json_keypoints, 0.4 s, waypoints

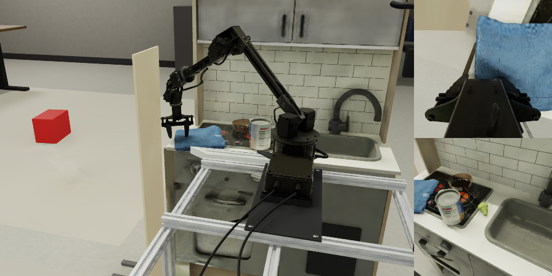R 362 -231 28, -4 0 -100, -93 -36 4, 42. Camera -27 819 451, 25 -90 -37, -96 -27 0
{"arm": {"points": [367.1, -231.6, 147.6, 391.0, -220.0, 26.5, 333.0, -242.3, 28.9]}}

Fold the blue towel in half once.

{"arm": {"points": [370.6, -230.8, 140.0, 397.3, -219.7, 19.5, 339.6, -241.7, 20.5]}}
